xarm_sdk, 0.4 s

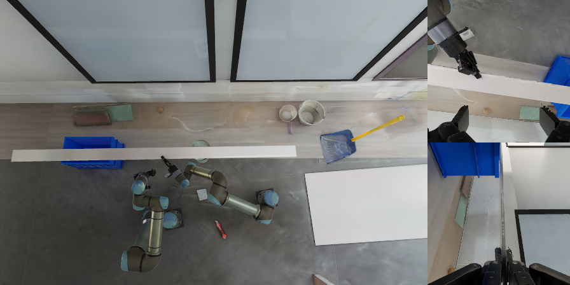R 520 391 266, 87 50 1, 0 -1 100, 6. L 374 471 555, 48 1 -88, -1 100 1, 88. Camera 9 8 2380, 25 -3 -97, -21 -98 -2
right.set_servo_cartesian([520.1, 390.7, 265.9, 89.6, -0.6, 119.9])
right.set_gripper_position(60)
left.set_servo_cartesian([374.0, 471.2, 555.1, 179.3, 28.6, -179.7])
left.set_gripper_position(850)

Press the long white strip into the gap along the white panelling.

right.set_servo_cartesian([513.6, 384.9, 271.1, 89.2, -0.8, 119.9])
right.set_gripper_position(2)
